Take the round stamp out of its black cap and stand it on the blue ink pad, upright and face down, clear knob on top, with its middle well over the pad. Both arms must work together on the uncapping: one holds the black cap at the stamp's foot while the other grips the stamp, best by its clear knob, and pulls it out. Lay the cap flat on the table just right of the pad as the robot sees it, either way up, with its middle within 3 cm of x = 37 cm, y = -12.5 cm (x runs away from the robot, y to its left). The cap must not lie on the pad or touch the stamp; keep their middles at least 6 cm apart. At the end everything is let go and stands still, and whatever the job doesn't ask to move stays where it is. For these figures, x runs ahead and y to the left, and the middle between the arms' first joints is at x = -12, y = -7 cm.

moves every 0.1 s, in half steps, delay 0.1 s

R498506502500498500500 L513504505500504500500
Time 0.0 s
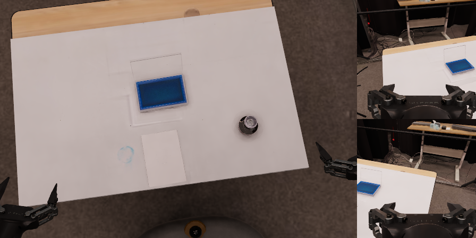C576 R586743302469556577592498539103e607699154 L423748277510559580599501487104e456711137

R495514503500496500500 L527510509500506500500
R491524504502492502500 L546516515502512498494e466478488
R489532506502488502500e536492517 L560518519502516498493e454474487
R491538506500488502500e541492522 L565526514498516498492
R491538506500490502500 L564524518500516498495
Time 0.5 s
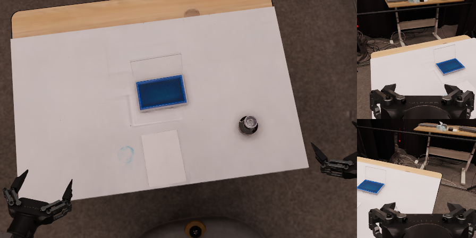C576 R583747303463554575589498545103e611699157 L433751281518559579598500478098e451708136

R489536506502490502495 L561522521502516498494e462496505
R488534508502488502495 L559522521502514498500e458496507
R489536506500488502494 L562524518501516496495
R490536508500490500500 L562524518500516498500
R488536508500490502500 L561522519502516498494
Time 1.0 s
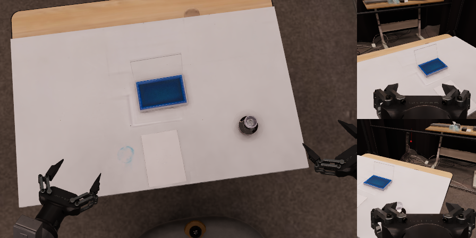C576 R580756305455553572584499554098e616701162 L449757285530557576593499464090e443709139

R488534508502488502500 L561520519502514498500
R490536508502488500500 L560522519502514498494
R491536506500488502500 L561522521502516498500
R488534508500488502495 L561524521500516498495e469522533
R490536508502490502495 L561522521500516498500
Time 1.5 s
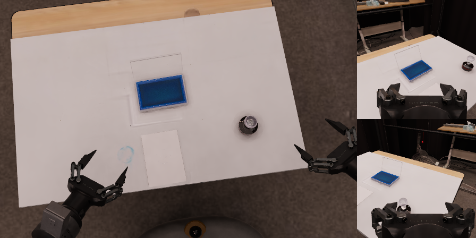C576 R576764307446551567578500563096e620704169 L465762290541555573588498452083e438714145

R488536508502490502495 L560524519502516498494
R489536506500490500500 L560524519502516498500
R488534508502488500500 L561524519500516498494
R488534508502488502500 L561522521502516498500
R490536508500490502500 L561524519502516498494
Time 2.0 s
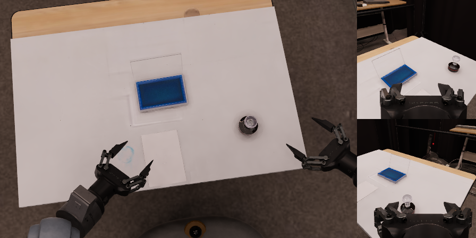C576 R572772308439549562571500570091e623708176 L481767295552553567580498440075e433720155

R488536508500488502500 L561526519500516498500
R488534508502488500494 L559524521500516498495
R490534510502490500494 L559524521502514498500
R486534508500490502494 L560526519502514498494
R488534508500488502500 L561526519500516498500
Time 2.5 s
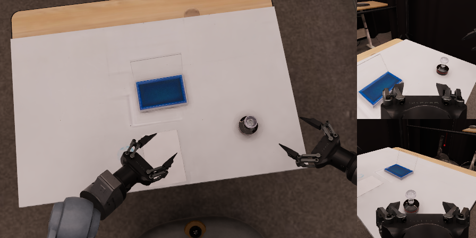C576 R569781310432547556564501577086e624712184 L496773300561551560571498429068e432728166

R488534510502488500500 L559524521500516498494
R490536510502490500500 L559524521502516498500
R488534508502490502500 L561526519502516498495
R488534508500490502500 L559526521500516498500
R486534510500488502495 L559526521500514498494
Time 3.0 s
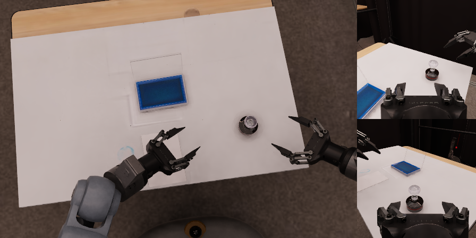C576 R565789312426545549555501583084e624717193 L512779305570549551560498420060e434734179

R486532510502488502495 L559528521502514498500
R488534512502490500495 L562528518502516498494
R484534509500490500500 L557530521500516500500
R482530509500490502500 L553528520500514500500
R486524508502492502500 L545524519502512498500
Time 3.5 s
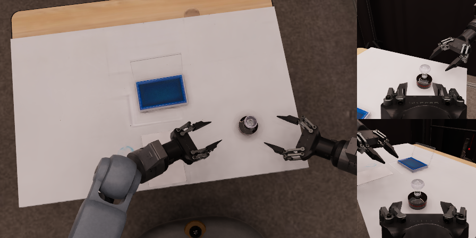C576 R560796314420544541546500589079e622722202 L527785310577548542548498412053e438739193

R491522506502494502500 L536522513500510498500
R491518504500494500500 L528518511500508500500
R493514505 L525514509500506500500
R493508505500496500500 L519512506500506500500e493500527
R494508501 L515510505e487498526
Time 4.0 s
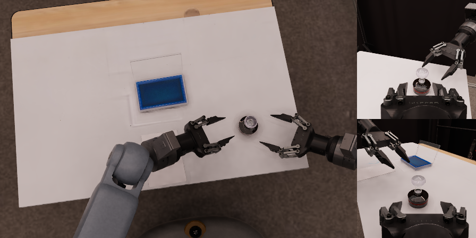C576 R558801315418543537541500591079e620725208 L536789313581546536541499409052e442741202

R495506503 L509508506500504500500
R496506501500498502500 L509506504
R496506501 L509506506
R497504504 L512506502500502500500
R496504501500498500500 L511506504502504500500e492498519
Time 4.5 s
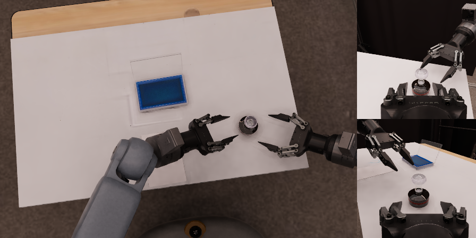C576 R557802315417542536540500592079e619726210 L538791314582546534539498408052e441741206

R496504501 L508504503e487496518
L500504502
hold
hold
hold
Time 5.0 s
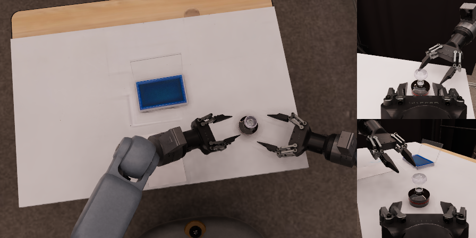C576 R556803316417542535539500592079e619726211 L539792314582546533538499407052e440740208

hold
R487506504 L515512505
R474512507 L531526508
R468514508500500502492 L537530507498500500492
R474514507500500500492 L531528508498500500492
R482512507500500500494 L525520509500500500494e504500525
R489506506 L517514505e494496521
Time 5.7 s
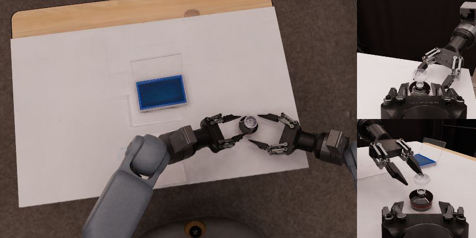C576 R551805317416542535539500592072e616729213 L546797316582546533538499408046e444741212

R491508504 L512512502
R491508504 L511512504
R491508504 L513508505
R493506503 L511506504e495496517
R495506503 L509506504e490496519
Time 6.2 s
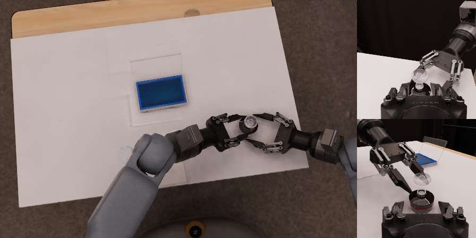C576 R548807318416542535538500592071e614730215 L550799317582546533538498408045e445741215

R495506503500500500495 L508508503500502502495
R495506503500502500495 L508508503500500502495
R495504503 L509504504
L506502499
Le492496509
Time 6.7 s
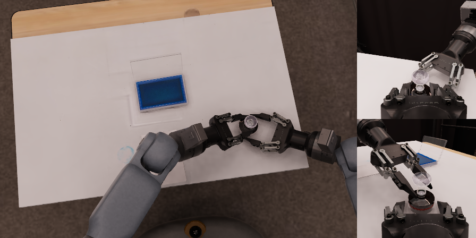C576 R547808319416542535539500592067e613731215 L552800318582546533538499408040e444741218

Le490496508
hold
hold
hold
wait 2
R500500498500500500490 L502500498500500498482
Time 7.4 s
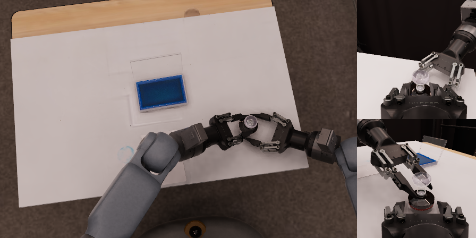C576 R547808319416542535539500592067e613731215 L552801318582547533538499408040e443740219

R500498498500500500490 L500500500500500498482
R500498498500498500460 L498502500500500500466
R500500498500498500460 L500502500500500500474
R502500498500500500460 L500500500500500500485
R502500498500500500460 L500500500500500500485
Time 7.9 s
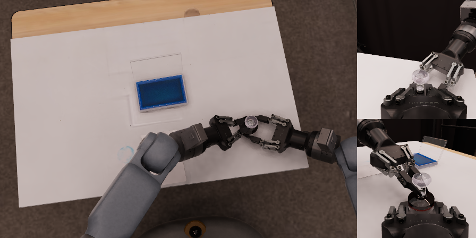C576 R547808319416542535539500592051e613731215 L552801318582546533538499408016e443740219

R502500498500500500460 L500500500500500500485
L500496500
L500490500
L500482500e482494509
L502474502e478492510
R504500503 L499462506
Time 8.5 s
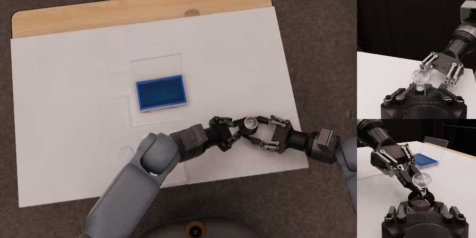C576 R546808318416541535538501592051e613731215 L551800317582547533538498408016e441740219

R508504503 L494450509502498498490
R509502506 L478446518503496496490
R513504506499504496490 L464442528503496494490
R514504511497506493490 L451448536505494495490
R516510513495506493490 L437458543507492497490
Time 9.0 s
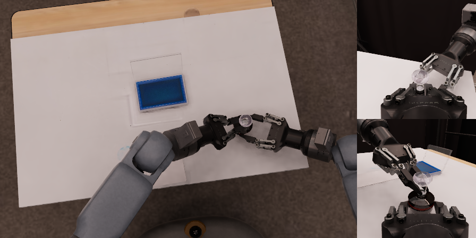C576 R541802318414538534536499593051e613731215 L546795318581548533540497408016e436738218

R511516518493506493490 L425466551507490497490
R506520523494508491490 L414474557506488499490
R471490527 L428492538502492500490
R456482528 L443498524498494500490
R458486527 L435500531500492502490
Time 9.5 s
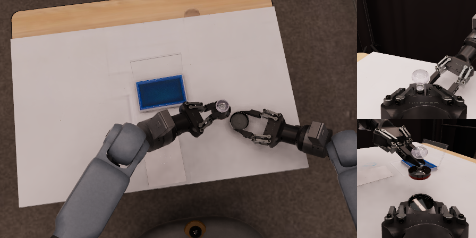C576 R540805322417543535539501592051e611732216 L530789327579546540546499411016e430736218

R458488527 L435498533500494500490
R456490527 L438500529500494500490
R458492527 L433504532502492500490
R461494525 L438504529500494500490
R461496525 L433506530500494500490
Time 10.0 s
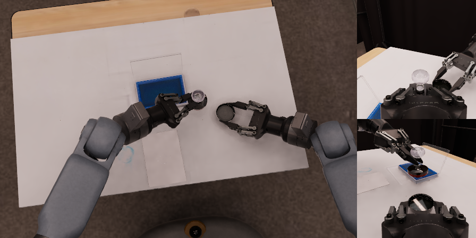C576 R530804328417543535539500592051e606734221 L514790334577546545551499414016e425734218

R460498527 L433506532500492500490e495496503
R460498527 L434512528500492500490e498498502
R461500525 L440514528500494500490
R465500522 L447518523500494500490
R474500518 L460510521
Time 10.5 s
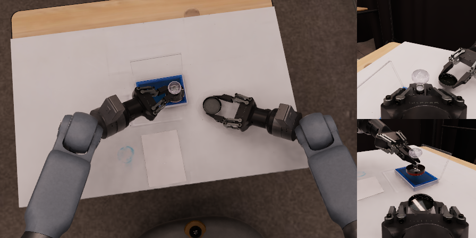C576 R521805333417543535539500592051e601736226 L499793341574546549555499417016e423733219

R481502515 L471516513500496500490
R483502513 L475516512
R484502511 L478516510500496500490
R488500512 L486510510
R490500510 L493510507
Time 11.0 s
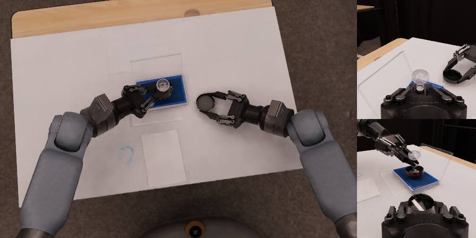C576 R517806335417543535539500592051e598737229 L492797343573546551558499418016e423732221

R490500508 L497510506
R491502506 L497510504
R491502506 L497508504500498500490
R493500507 L500506502
R493500507 L500508502
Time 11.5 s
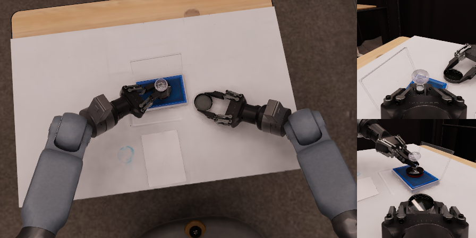C576 R516808336417543535539500592051e597738230 L491799344572546552559499419016e424732221

R495500507 L500512500
R495498505 L500508500
R497498504
R497498504
R497498504
R497498504
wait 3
R498498500500500500517 L500500500500500500529
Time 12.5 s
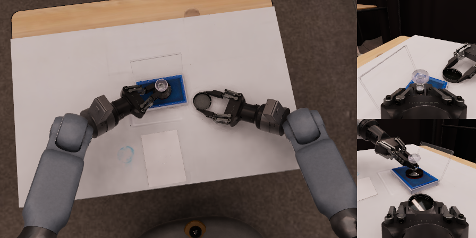C576 R515808337417542535539500592051e596738231 L491801344572546552559499419016e424733222

R498500500500500500517 L500500500500500500529
R498500500500500500515 L500500500500500500524
R500498500500500500506 L500500500500500500508
hold
hold
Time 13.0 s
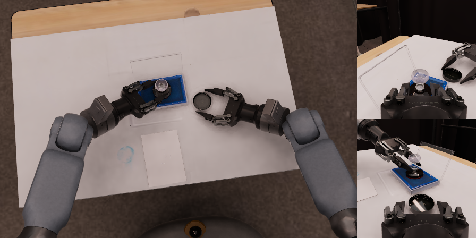C576 R515808337417542535539500592067e596738231 L491801344572546552559499419043e424733221

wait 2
R511490496 L485488491
R522478492 L471478480
R535460488 L457462470500500500505
R537448487 L456450465500500500505
R528452489 L467448471500500500505
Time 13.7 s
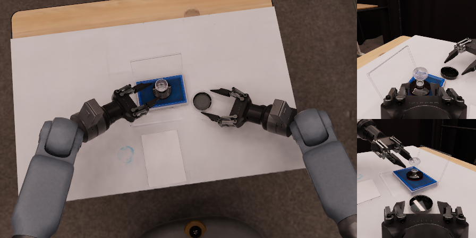C576 R520803335417543535539501592067e600737227 L485796340572547552559499419046e419731217

R520458491 L477452480
R509476496 L492470488
R504492499 L497488495
L503498496
hold
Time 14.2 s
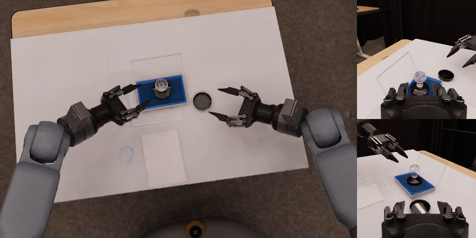C576 R523796334417542536539500592067e604735224 L481789337571547552559499419049e414728211

hold
hold
hold
hold
hold
